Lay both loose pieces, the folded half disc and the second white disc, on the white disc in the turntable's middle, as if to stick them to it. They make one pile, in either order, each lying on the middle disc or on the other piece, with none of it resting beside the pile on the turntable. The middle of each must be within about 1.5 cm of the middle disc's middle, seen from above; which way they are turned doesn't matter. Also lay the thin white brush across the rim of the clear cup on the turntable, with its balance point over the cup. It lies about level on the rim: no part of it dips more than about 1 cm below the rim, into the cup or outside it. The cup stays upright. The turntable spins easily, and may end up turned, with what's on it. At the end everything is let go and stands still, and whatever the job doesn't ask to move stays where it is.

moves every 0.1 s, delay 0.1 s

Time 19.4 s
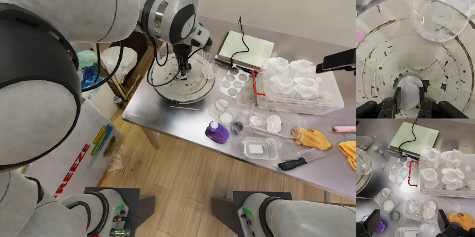C566 R596579318500587550600504493089e572538168 L502641372499600502534502406032e451526273

R469534507506477505488 L499506499
R457544509508469508492 L499508499
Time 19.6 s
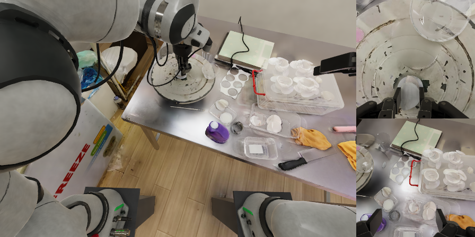C566 R595582318497586550600503500084e575539168 L502641372499600502534502406032e451526273

R448551510509464509485 L499507500500500500515
R443553509510462510491 L499506500500500500515
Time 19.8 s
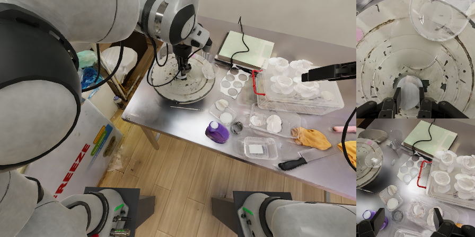C566 R590589320487585551599506515078e581539167 L502641372499600502534502406032e451526273

R441553509510461511484 L499497500500500500515
R442553510510461510491 L499488500500500500508
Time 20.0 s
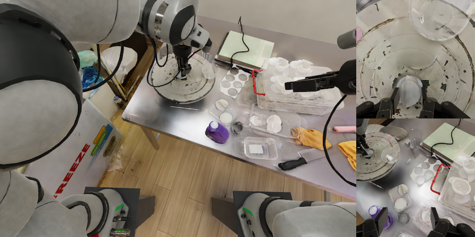C566 R583598321473581551593509535069e591539168 L502641372499600501534502406043e451526273

R444553511509461510484 L495471498
R446554512508461509491 L490454494
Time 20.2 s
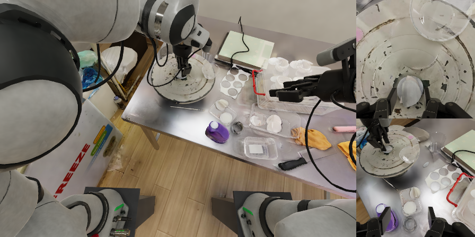C566 R574606322458577549583511554061e602539172 L502641372499600502534502406047e451526273

R448555513508462508484 L469447480
R450556514508462507490 L450446468
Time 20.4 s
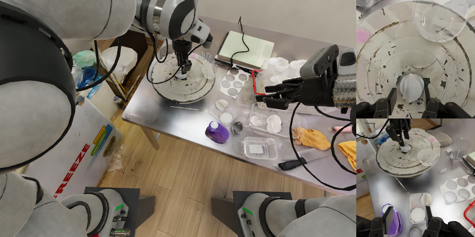C566 R566614323445572543570512571054e614537181 L501635373500600502535502406047e450524271

R454553515507462506483 L431456456
R457550517508462506491 L418466446
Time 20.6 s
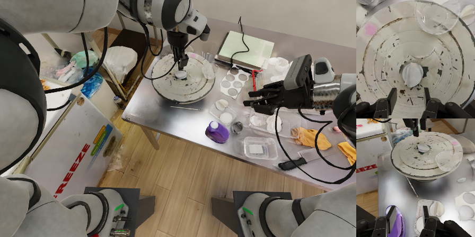C566 R558623323434567533553511584045e626536195 L496627370500600502536502407047e446521266

R464543517508463506484 L413474441499503501500
R469537516509463506491 L413477438500503501500
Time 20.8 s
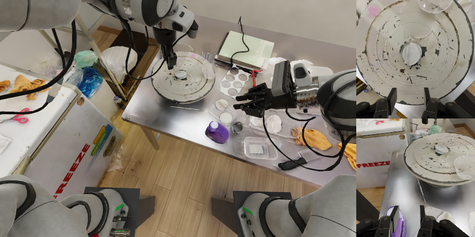C566 R551631325426564522535509593036e635536211 L485622365500600502536501407047e439516259

R471533513508466506486 L415478438500503501500
R473532511507469505493 L417477438500503501500
